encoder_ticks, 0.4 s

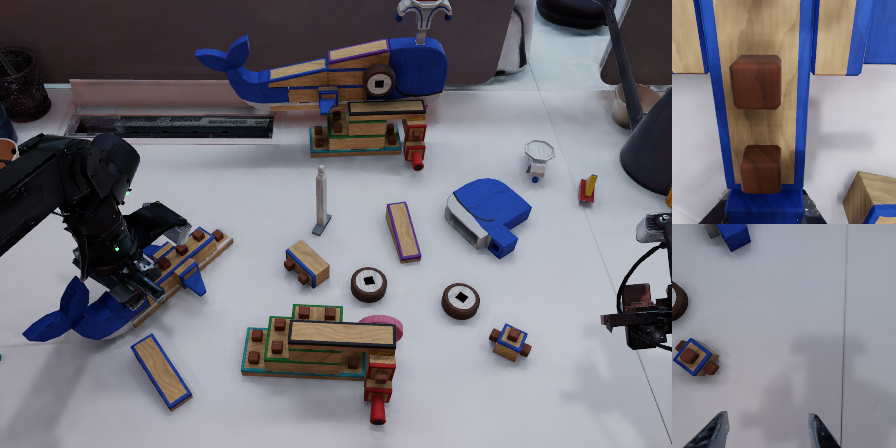R joints -11 74 60 -41 -9 -13, 343 -335 167, 57 6 -82, 11 -99 0, 39. L joints -4 125 105 -67 -1 34, 428 273 49, 0 0 -100, -62 -79 0, 31. Camera 6 2 707, 64 0 -77, 1 -100 1
1927,2891,2733,1587,1944,1899,39,2004,3468,3241,1281,2038,2433,31

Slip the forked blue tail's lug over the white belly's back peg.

1927,2891,2733,1587,1944,1899,39,2006,3472,3229,1299,2037,2430,18
